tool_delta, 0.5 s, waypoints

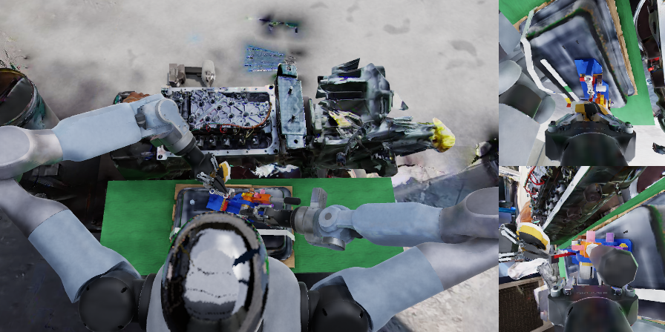R 7 1089 298, -76 60 24, 58 80 -18, 39. L -59 1037 353, 56 69 -46, 47 19 86, 6. Camera 1726, 1 92 38, 100 -1 0

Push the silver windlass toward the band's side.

R500499507500500500496 L500500500500500500499
